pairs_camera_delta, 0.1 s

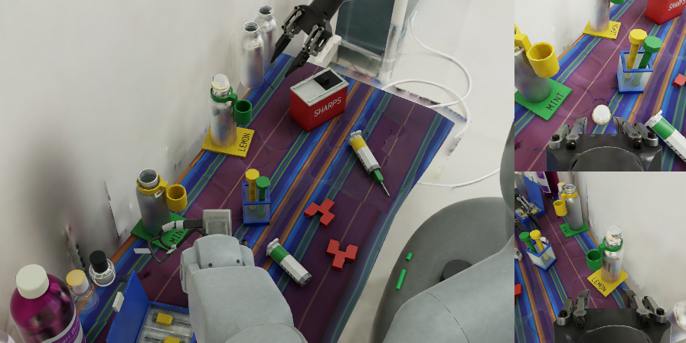R 48 -210 1325, -58 75 31, -56 -64 53, 48. L -62 135 1203, -3 1 100, 100 -3 3, 41. Camera 1068, 0 -62 -78

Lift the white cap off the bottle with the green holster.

R: position x=-34 y=+1 z=-21 rotation rx=+1.3 ry=+0.9 rz=-0.8 grip=+1 | L: position x=+1 y=+0 z=+0 rotation rx=-0.1 ry=+0.2 rz=+0.1 grip=+1
